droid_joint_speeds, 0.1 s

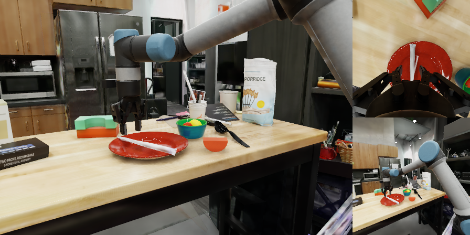R joints -167 -58 77 -110 -90 6, 645 293 75, 0 0 -100, 13 -99 0, 50. Camera -35 723 292, 71 -66 -23, -68 -73 -1

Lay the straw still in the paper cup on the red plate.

[0.00, 0.00, 0.00, 0.00, 0.00, 0.00, 0.41]
